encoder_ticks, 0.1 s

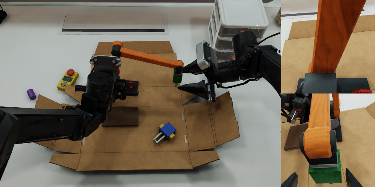R joints 3 137 107 -40 -70 -70, 492 -122 81, 8 94 -34, 100 -9 -1, 57. L joints -29 122 69 30 -20 -8, 518 76 53, 90 -12 -42, -13 -99 0, 32. Camera 11 -7 698, 58 0 -82, 0 -100 0
2082,3607,3270,1592,1257,1256,57,1713,3439,2830,2385,1816,1954,32

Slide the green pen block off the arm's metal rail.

2100,3597,3242,1689,1282,1330,56,1713,3439,2830,2385,1816,1954,17
